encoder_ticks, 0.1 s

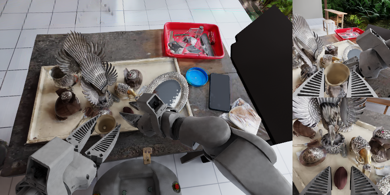R joints -51 -26 -39 -86 27 -47 18, 431 14 25, 54 55 -64, 71 -70 0, 44. L joints 87 17 7 -136 -11 66 -18, 335 69 146, 76 -45 -47, -51 -86 0, 54. Base. Camera 183 1 568, 47 -10 -87, -11 -99 5
1463,1754,1602,1064,2359,1518,2255,44,3035,2243,2123,506,1918,2804,1849,54,0,0,2048

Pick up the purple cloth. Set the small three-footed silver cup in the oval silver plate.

1464,1756,1602,1059,2359,1499,2246,46,3035,2243,2123,506,1918,2804,1849,36,0,0,2048
